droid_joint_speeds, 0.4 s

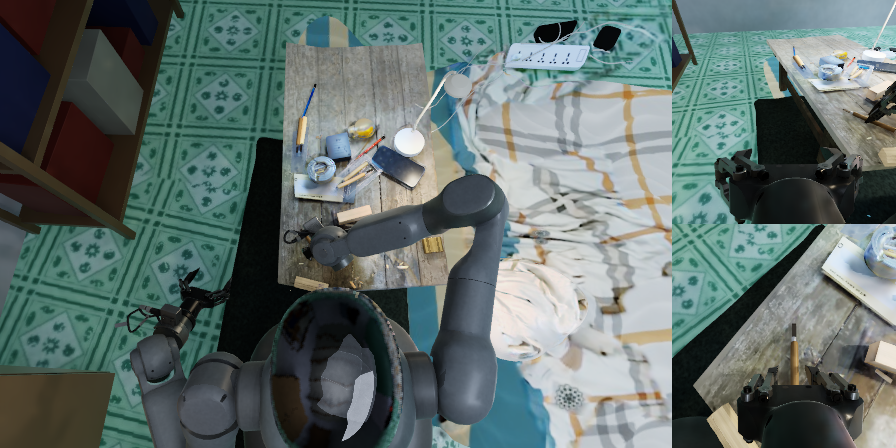R joints 36 76 -94 107 139 -15 47, 392 70 22, 27 21 -94, 61 -80 0, 37. L joints 110 -82 -75 -135 -12 34 47, 290 337 113, 77 -22 -60, -26 -97 2, 97. Camera 39 0 1255, 33 0 -95, -1 -100 0

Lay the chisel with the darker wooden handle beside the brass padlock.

[-0.06, 0.00, 0.00, -0.04, -0.03, 0.00, 0.00, 1.00, 0.00, 0.00, 0.00, 0.00, 0.00, 0.00, 0.00, 0.00]
